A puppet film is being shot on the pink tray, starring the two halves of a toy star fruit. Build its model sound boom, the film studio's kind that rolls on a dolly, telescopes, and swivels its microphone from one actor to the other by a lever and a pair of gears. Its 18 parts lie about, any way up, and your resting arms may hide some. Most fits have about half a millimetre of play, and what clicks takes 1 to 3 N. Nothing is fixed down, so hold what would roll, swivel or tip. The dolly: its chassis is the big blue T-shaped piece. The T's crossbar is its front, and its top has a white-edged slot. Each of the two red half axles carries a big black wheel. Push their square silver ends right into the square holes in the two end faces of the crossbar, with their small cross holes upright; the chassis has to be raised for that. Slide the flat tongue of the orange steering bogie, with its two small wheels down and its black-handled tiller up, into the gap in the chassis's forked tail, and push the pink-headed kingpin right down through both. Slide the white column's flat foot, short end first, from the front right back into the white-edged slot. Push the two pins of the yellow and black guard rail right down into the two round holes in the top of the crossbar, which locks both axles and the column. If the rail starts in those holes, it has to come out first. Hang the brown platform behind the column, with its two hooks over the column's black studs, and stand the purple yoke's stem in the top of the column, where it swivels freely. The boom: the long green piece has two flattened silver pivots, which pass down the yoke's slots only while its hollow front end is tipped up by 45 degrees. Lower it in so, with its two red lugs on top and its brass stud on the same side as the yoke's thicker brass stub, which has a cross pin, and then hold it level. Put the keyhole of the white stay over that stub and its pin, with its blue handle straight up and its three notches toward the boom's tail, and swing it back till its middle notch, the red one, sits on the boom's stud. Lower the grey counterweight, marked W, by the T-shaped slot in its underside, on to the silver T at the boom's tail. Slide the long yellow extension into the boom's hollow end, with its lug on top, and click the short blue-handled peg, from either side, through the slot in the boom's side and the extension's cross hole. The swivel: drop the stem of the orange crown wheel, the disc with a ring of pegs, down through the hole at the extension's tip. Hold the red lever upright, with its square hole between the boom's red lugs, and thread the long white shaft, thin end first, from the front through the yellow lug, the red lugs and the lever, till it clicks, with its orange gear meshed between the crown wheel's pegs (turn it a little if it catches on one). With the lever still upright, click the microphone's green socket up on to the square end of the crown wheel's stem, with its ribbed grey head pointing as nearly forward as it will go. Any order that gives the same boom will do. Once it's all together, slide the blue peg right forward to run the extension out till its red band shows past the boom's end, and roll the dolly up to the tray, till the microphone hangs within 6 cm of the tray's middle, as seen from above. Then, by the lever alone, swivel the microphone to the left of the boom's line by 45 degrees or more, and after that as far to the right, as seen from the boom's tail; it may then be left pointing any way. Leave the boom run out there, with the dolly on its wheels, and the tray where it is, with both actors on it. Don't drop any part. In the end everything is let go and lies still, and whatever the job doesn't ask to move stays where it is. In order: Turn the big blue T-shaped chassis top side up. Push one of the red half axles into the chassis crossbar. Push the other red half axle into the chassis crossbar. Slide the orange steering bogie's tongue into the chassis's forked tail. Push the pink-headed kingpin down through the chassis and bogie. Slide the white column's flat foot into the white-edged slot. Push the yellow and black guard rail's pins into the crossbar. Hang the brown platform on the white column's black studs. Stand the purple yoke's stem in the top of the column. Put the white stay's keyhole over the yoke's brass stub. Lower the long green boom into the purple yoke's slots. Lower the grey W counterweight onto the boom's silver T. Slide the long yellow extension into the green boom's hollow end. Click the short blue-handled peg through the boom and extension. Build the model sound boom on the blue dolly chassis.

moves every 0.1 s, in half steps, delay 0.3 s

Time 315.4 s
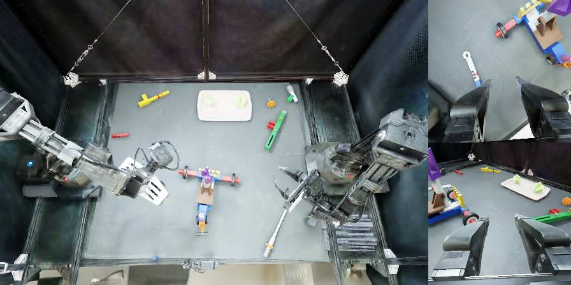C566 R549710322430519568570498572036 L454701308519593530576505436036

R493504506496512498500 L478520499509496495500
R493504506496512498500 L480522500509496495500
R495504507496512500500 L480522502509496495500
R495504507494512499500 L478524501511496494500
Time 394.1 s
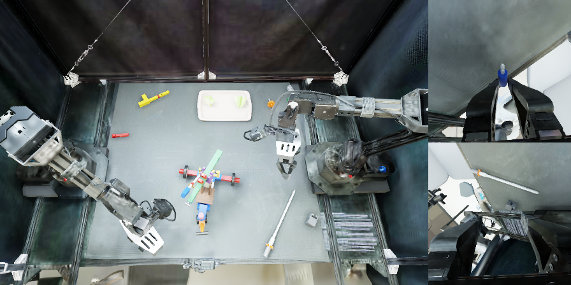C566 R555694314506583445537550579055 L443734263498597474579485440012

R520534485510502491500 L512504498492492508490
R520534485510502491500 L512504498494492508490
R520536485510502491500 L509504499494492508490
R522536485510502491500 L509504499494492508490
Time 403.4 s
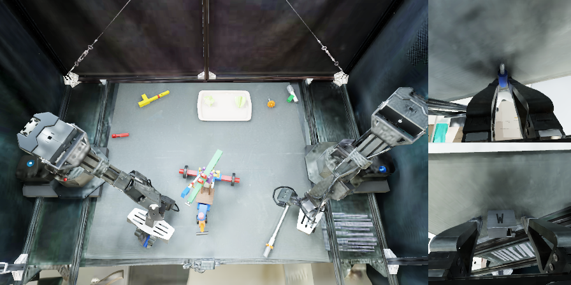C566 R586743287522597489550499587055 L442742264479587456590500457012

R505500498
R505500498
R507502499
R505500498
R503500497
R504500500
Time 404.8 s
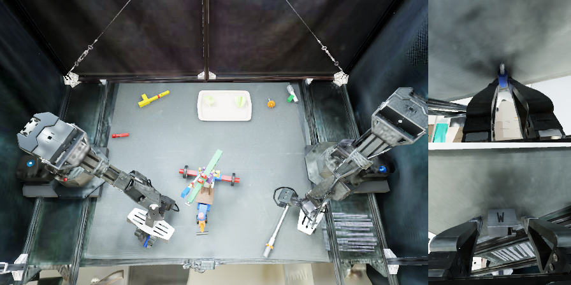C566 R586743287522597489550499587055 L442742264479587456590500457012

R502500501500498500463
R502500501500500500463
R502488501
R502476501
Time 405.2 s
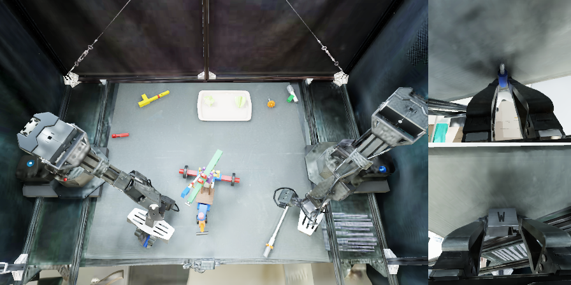C566 R586743286522597488549499587038 L442742264479587456590500457012

R498466499
R492460494
R491470492
R486480487
R486488487
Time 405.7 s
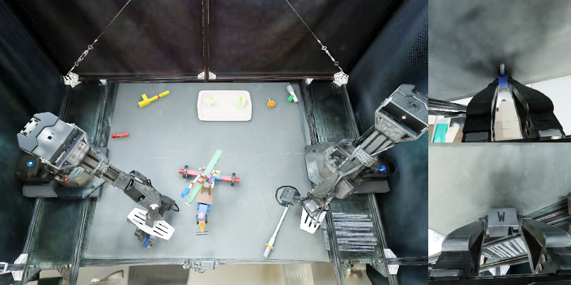C566 R588740288524597490548497587038 L442742264479587456590500457012

R484490487
R485490485
R486492487
R487492490
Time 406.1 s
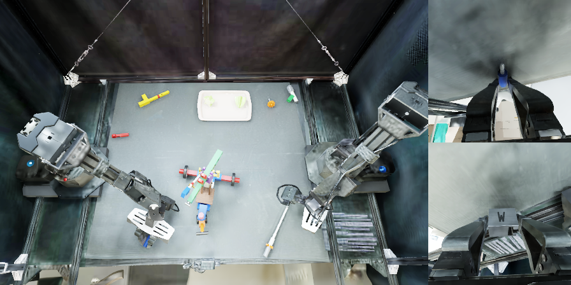C566 R589738288524596490548496588038 L442742264479587456590500457012

R492494494
R495498496
hold
hold
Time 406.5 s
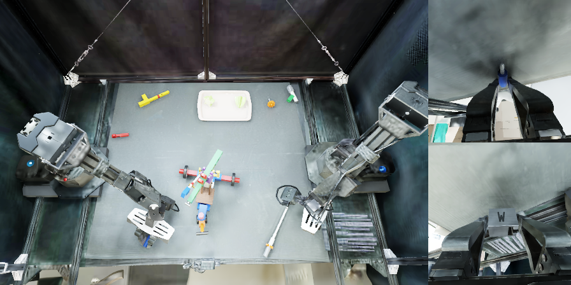C566 R587737287523597489549498587038 L442742264479587456590500457012

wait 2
R495488502
R490478502
R487470505
R487468505
R483472508504498502490
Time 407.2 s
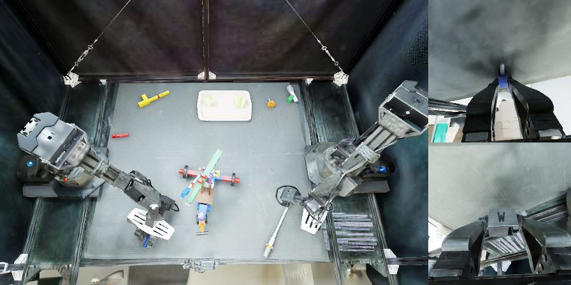C566 R586736286522597488549499587038 L442742264479587456590500457012

R481474509505496504490
R479474508506496507490
R476474509506496507490
R475474509506494507490
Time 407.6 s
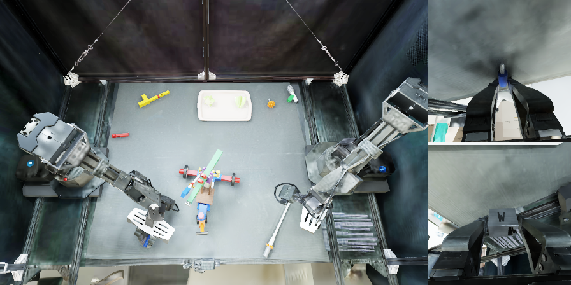C566 R584731287522597490548499588038 L442742264479587456590500457012

R475474509508496508490
R476474509508494508490
R477476508506494507490
R477476508513488516490
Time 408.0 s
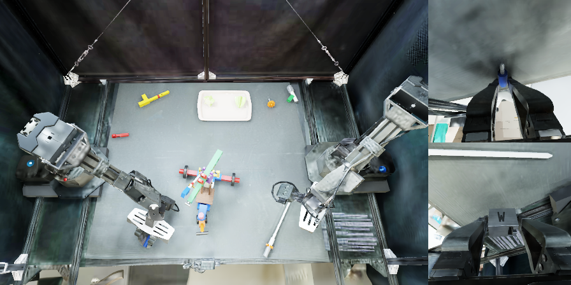C566 R580727288518598494545497589038 L442742264479587456590500457012

R476478509519482526490
R480480507524476530490
R481480505526474531490
R482482507525474533490
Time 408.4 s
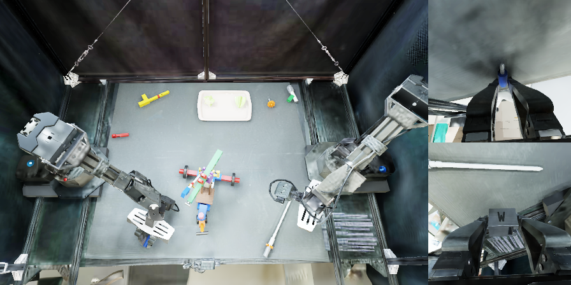C566 R576723290512599500542495590038 L442742264479587456590500457012

R481482505525474533490
R481482505525474533490
R480482507527474533490
R482484507527474533490
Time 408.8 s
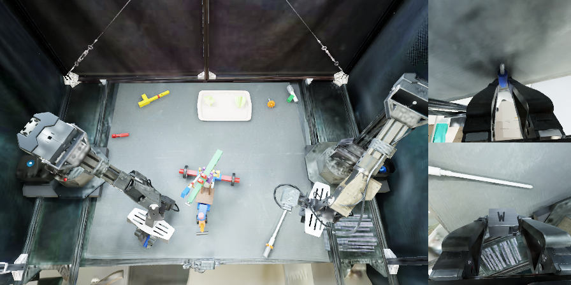C566 R573720291492599515531488594038 L442742264479587456590500457012

R480484507530474532490
R480484507530476532490
R479484508530476532490
R481484509530474532490
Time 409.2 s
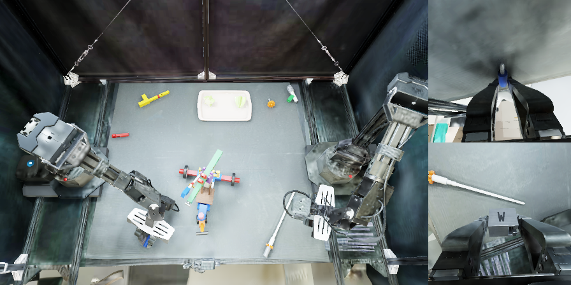C566 R570716292471592526521479596038 L442742264479587456590500457012

R482484512530474532490
R481486514531476533490
R481486514531476535490
R482486512531476535490
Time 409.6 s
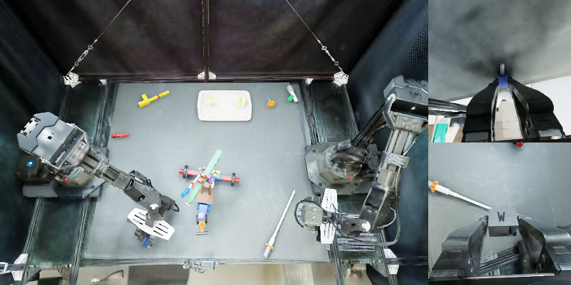C566 R567714292453582533514469594038 L442742264479587456590500457012

R481484514531476535490
R482484512531474533490
R482482512531474533490
R483482510531476535490
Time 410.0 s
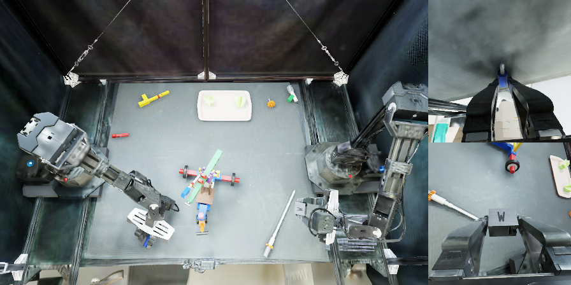C566 R564710293431563537508456589038 L442742264479587456590500457012

R483480510531476535490
R483480510531476535490
R483480510531476535490
R483480510530474537490
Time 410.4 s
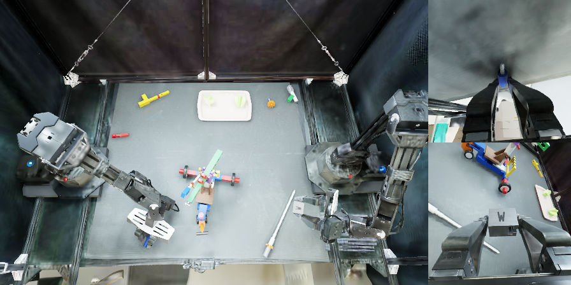C566 R561708294417543535505443582038 L442742264479587456590500457012

R483480508530474537490
R483480508531474535490
R483478508531476535490
R483476510526478531490
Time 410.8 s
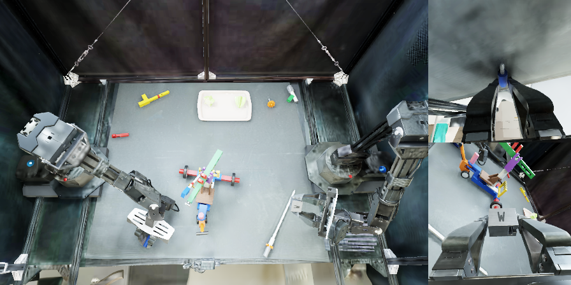C566 R558705294406520528507432573038 L442742264479587456590500457012

R480472511522482525490
R477472514521486522490
R478476515516490518490
R480476515513492514490
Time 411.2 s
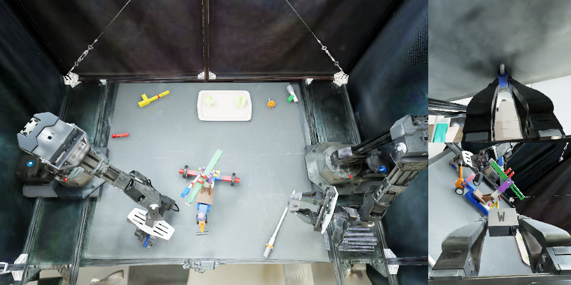C566 R556702294402501518510424565038 L442742264479587456590500457012

R480474515510494511490
R478472516509494510490
R477470518507496509490
R477472518508496508490
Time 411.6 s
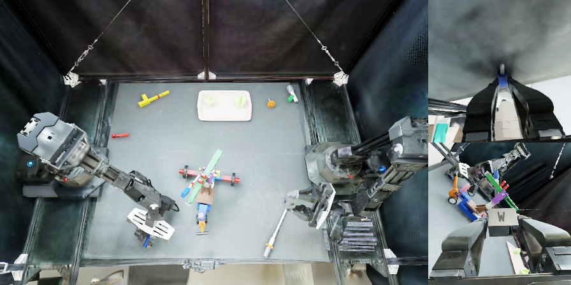C566 R552697295401490510514420559038 L442742264479587456590500457012

R478472516508496508490
R478472516508496508490
R479474517508496508490
R487484514507496505490
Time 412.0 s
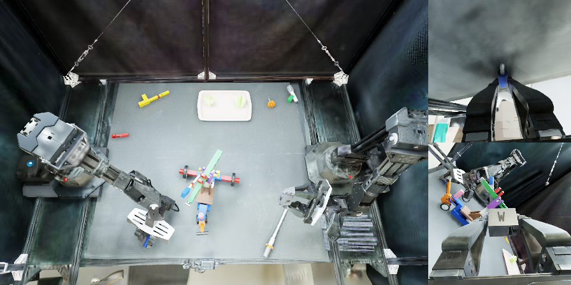C566 R548693296401486507516419557038 L442742264479587456590500457012

R496492509506498502490
R501498507
R501498507
R501500507
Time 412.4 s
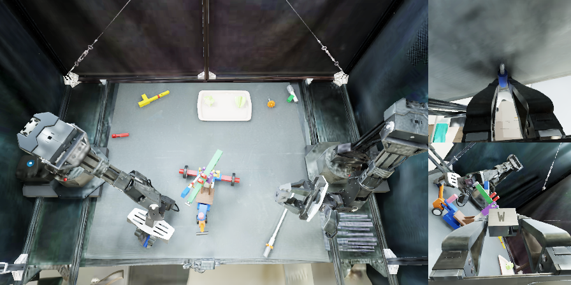C566 R544689298402483505517418555038 L442742264479587456590500457012

R501500507
R501500507
R501498507
R500498504
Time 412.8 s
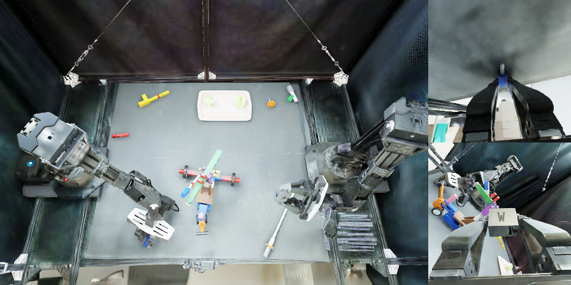C566 R544689298402483504517418555038 L442742264479587456590500457012

hold
hold
hold
L502502501500500500520
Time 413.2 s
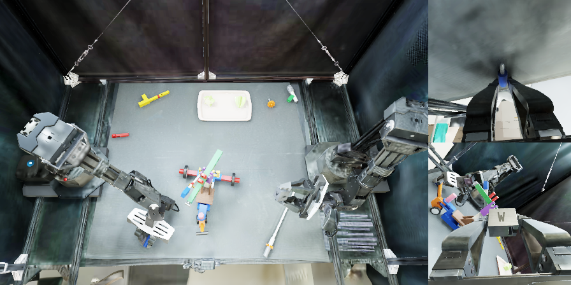C566 R544689298402482504517417554038 L442742264479587456590500457012

L500502500500502500520
L500500500500502500516
hold
hold
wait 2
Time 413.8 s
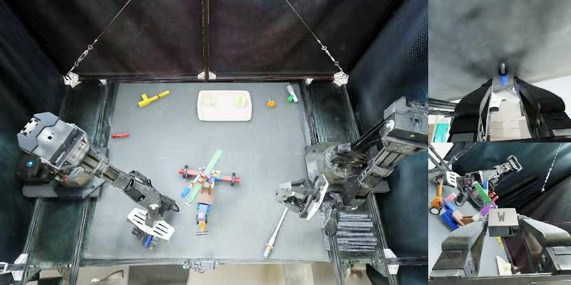C566 R544689298402482504517417554038 L442742264479587456590500457031

L508482508
L510464517
L515448526
L522436529
L524424526502496490500
L522416525506498485500
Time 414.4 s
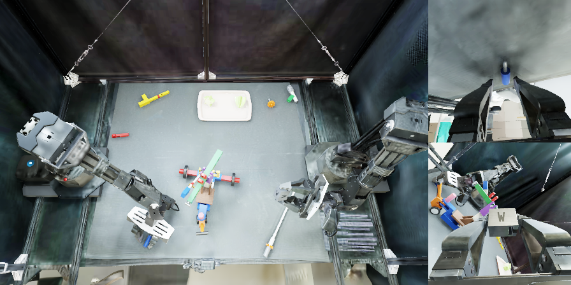C566 R544689298402482504517417554038 L441741265477587457589502455031

L524398526512500472514
L524384530516500463514
L526380531520502459508
L528380527520504459500
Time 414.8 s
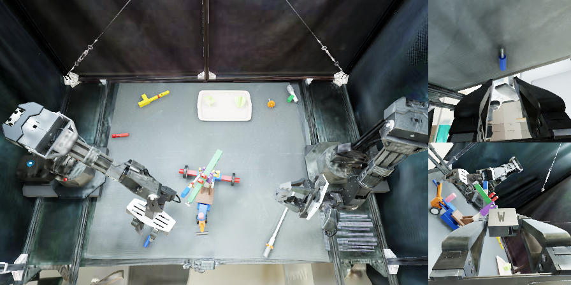C566 R544689298402482504517417554038 L444729271481589459590499456034

L539386526519504460500
L547394527519504460500
L563402525519502460500
L573406523520502459500
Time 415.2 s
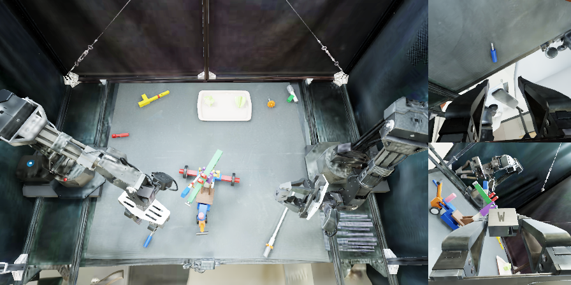C566 R544689298402482504517417554038 L449711276501596471588485454044

L588412523520504459500
L597416522521504457500
L597430518519502460500
L590442515517502466500
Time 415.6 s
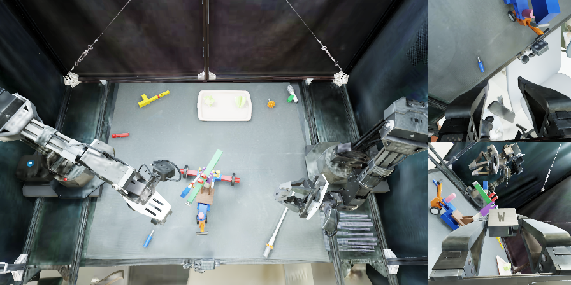C566 R544689298402482504517417554038 L460696281521596483582473450044

L578454510515502470500
L578452510515502470500
L580454511515502470500
L577452509515502471500
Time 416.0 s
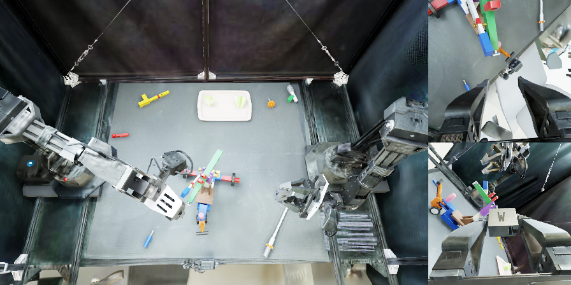C566 R544689298402482504517417554038 L475685284540591493574463444044

L578452510515502470500
L580452511515502470500
L578452512515502470500
L580452513513502469500
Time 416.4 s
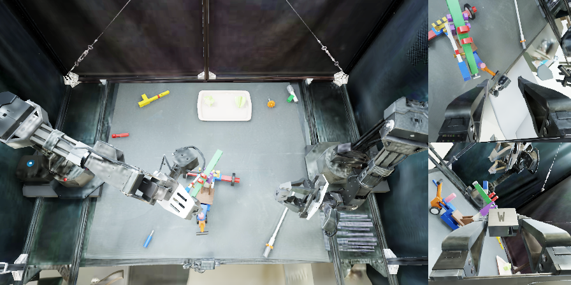C566 R544689298402482504517417554038 L487679286554584501567458439044

L583454514514502467500
L576460515513502471500
L578470521515500471500
L586474524515500470500
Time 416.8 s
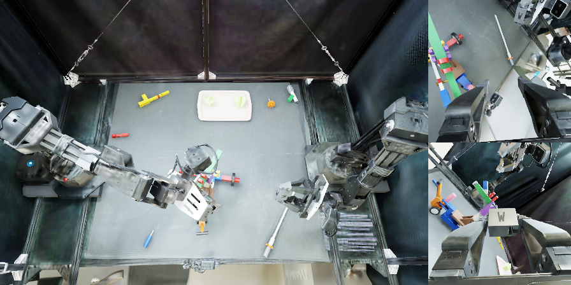C566 R544689298402482504517417554038 L500674287566575507559454434044

L562480518510500476500
L559490519510500476500
L566496520512500472500
L573516523515502470500
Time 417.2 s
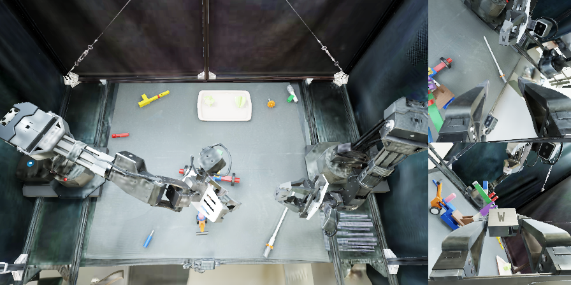C566 R544689298402482504517417554038 L511672289575565511552452430044

L571534526517502470500
L546524520515502480500
L539528517515504480500
L538528514513502480500
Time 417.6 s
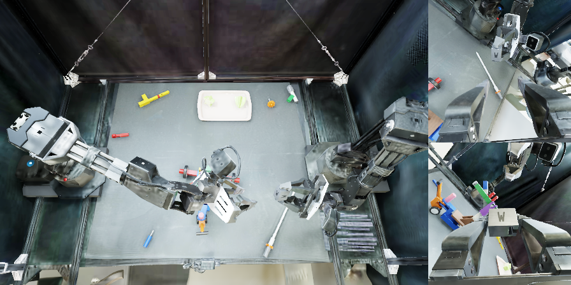C566 R544689298402482504517417554038 L524674291585551515544448426044

L538532514515504480500
L532526516516502483500
L522514514512502488500
L520508515508502492500
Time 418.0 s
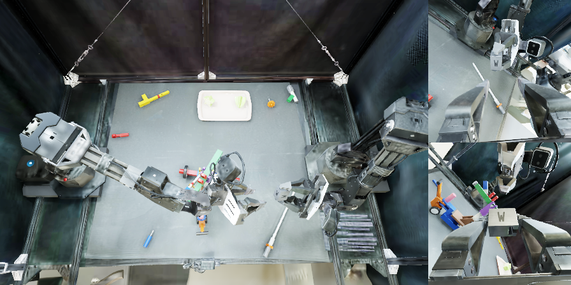C566 R544689298402482504517417554038 L531681292590540517537448423044

L518504514505500493500
L517504516504500495500
L516496513504500495500
L516492513502500494500
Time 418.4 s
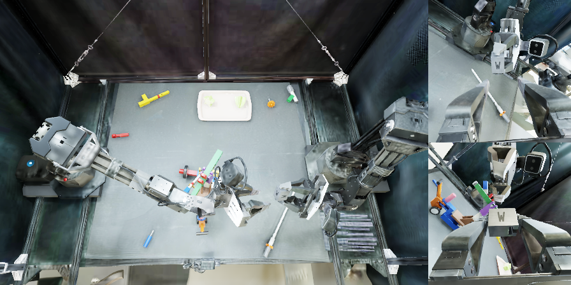C566 R544689298402482504517417554038 L535686293593534517533450420044

L517490512501498494500
L517488512501498494500
L515484511501498494500
L510480511501500494500
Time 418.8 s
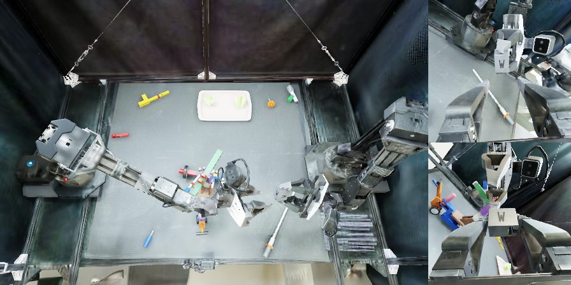C566 R544689298402482504517417554038 L537690294593533517533452419044

L507478509
L505478509
L504478511
L505478509
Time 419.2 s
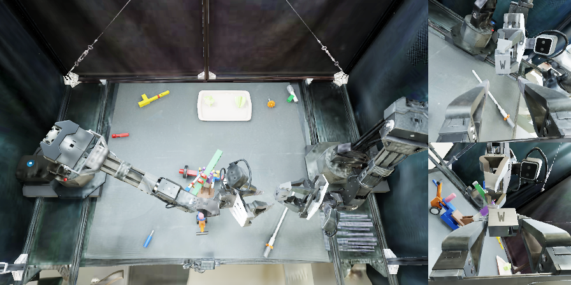C566 R544689298402482504517417554038 L538691294593532517532452419044

L503480508
L502482505
L501486503
L500486500
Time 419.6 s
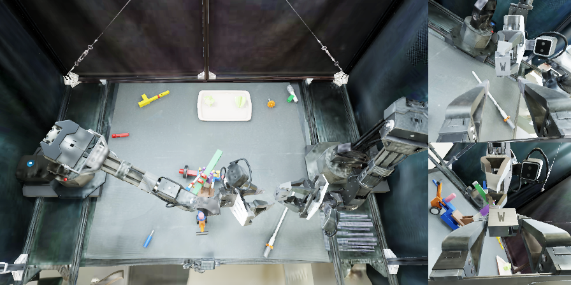C566 R544689298402482504517417554038 L539690295593532518532452418044

L500488500
L500490500
L497492501
L499492502
L500494500
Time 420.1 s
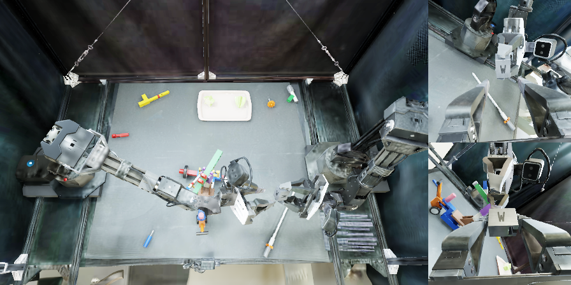C566 R544689298402482504517417554038 L539690295593531518532452418044

hold
hold
hold
hold
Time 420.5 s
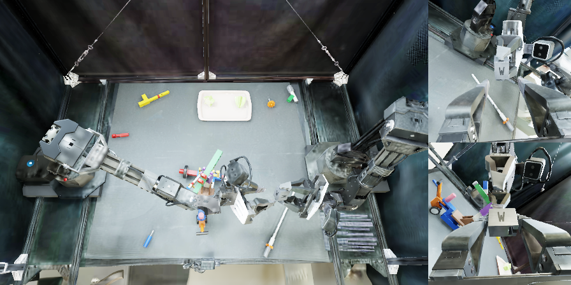C566 R544689298402482504517417554038 L539688295594530518531451419044

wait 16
L518508503
L532512507
L532518507501500498500
L531532509
L528534506
L526534505
L518528503
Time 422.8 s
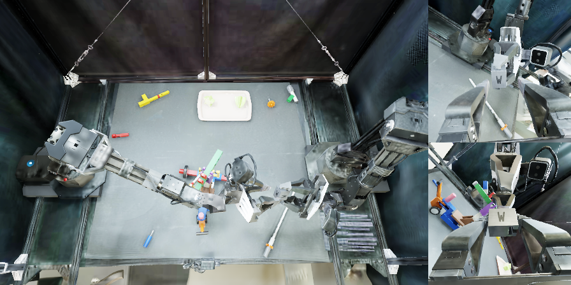C566 R544689298402482504517417554038 L543687296594528518530450419044

L516528503
L516528503
L517530505
L518530503
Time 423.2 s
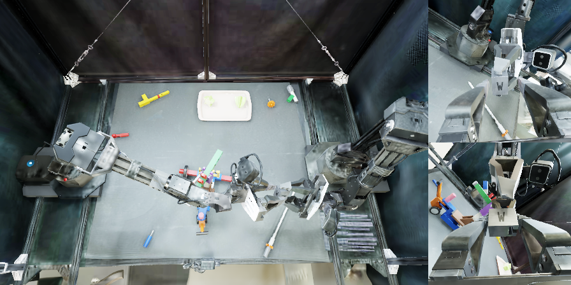C566 R544689298402482504517417554038 L547688297595527518530450419044

L516530503
L510526502
L504524500
L504524502
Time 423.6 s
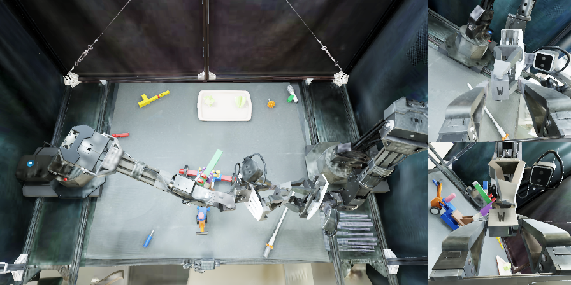C566 R544689298402482504517417554038 L549689297595527518530450418044

L503522499
L503524499
L502516501
L502510501
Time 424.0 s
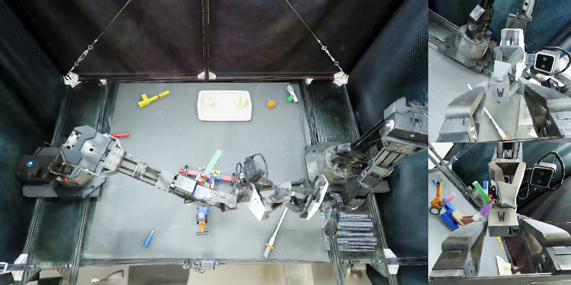C566 R544689298402482504517417554038 L550689298594528518530450419044

hold
L499504502
hold
hold
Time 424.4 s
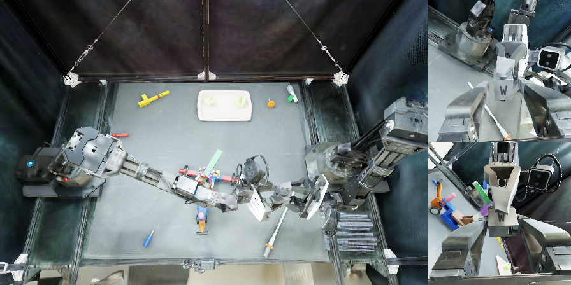C566 R544689298402482504517417554038 L550692298594529518530451418044

L498500499500500500460
L498500499500500500460
L500500500500500500470
L500500500500500500476
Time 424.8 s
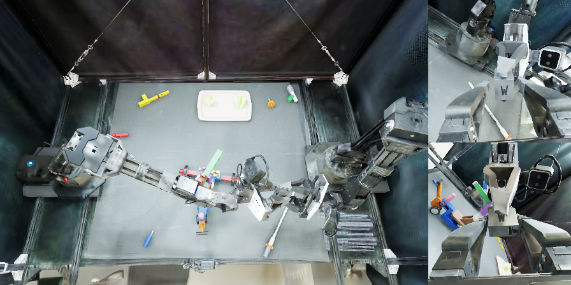C566 R544689298402482504517417554038 L551692298594529518530451418038

L500500500500500500476
L500500500500500500476
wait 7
R500500500500500500514
R500500500499500502510
R500500500500500500509
hold
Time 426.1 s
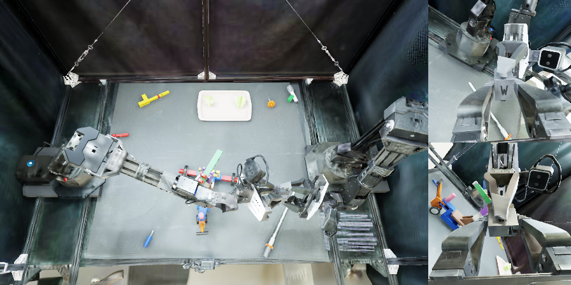C566 R544689298402482504517417554038 L551692298594529518530451418026

hold
hold
R508502501
R515504500
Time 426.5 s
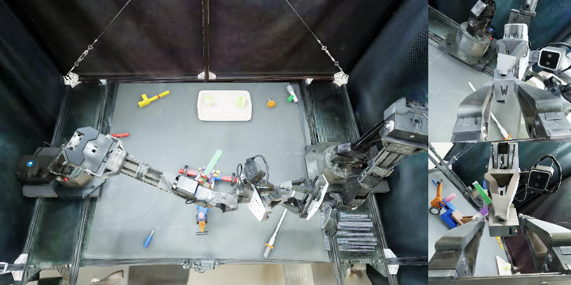C566 R544689298402482504517417554047 L551692298594529518530451418026

R520502498
R521502496
R520504498
R518504499
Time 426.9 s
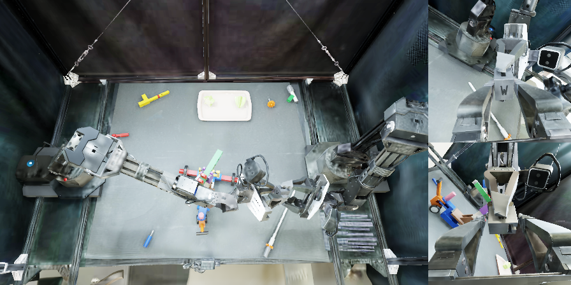C566 R545689299402483505517417553047 L551692298594529518530451418026

R513504499
R512504498
R512502498
R513502499
